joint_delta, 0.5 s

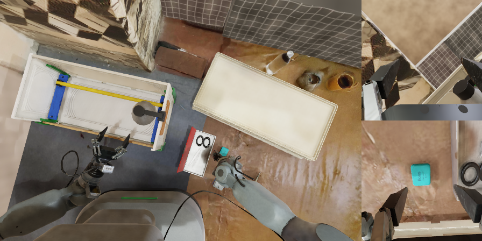R joints -57 18 -38 104 -66 1 -41, 217 -395 83, 18 -10 -98, 45 89 -1, 69. L joints 68 -38 36 -109 30 -10 -55, 327 37 415, 79 -55 27, -26 -70 -67, 89. Camera 303 -199 1137, 9 2 -100, 0 -100 -2

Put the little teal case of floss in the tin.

R476485490504476453522501 L500500500500500500500499
